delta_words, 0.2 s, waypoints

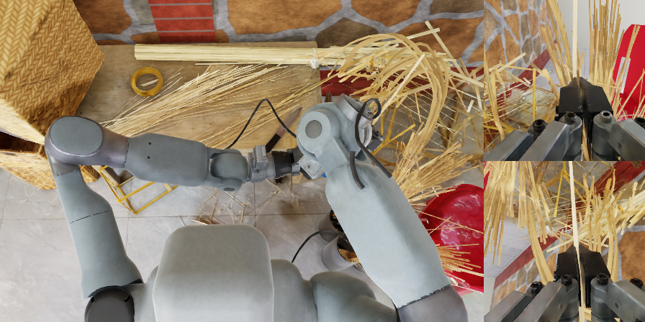R 269 769 367, 48 77 42, -64 -1 77, 3. L 256 916 362, 99 1 14, 14 0 -99, 3. Camera 1572, -1 93 35, 100 1 0

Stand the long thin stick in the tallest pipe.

R right 2 near 2 tipnear 1 close 3 L right 4 up 3 tipright 1 close 3
